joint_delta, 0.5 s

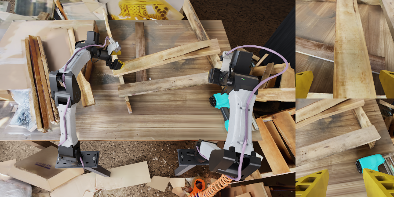R joints -15 65 76 -58 -5 -5, 294 -375 303, 69 -9 -72, -14 -99 0, 48. L joints -9 133 121 -44 50 47, 526 96 180, 23 -82 -53, -96 -29 3, 94. Camera -162 -50 903, 50 0 -87, -2 -100 -1

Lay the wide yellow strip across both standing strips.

R500500500500500500501 L502473514456513511501
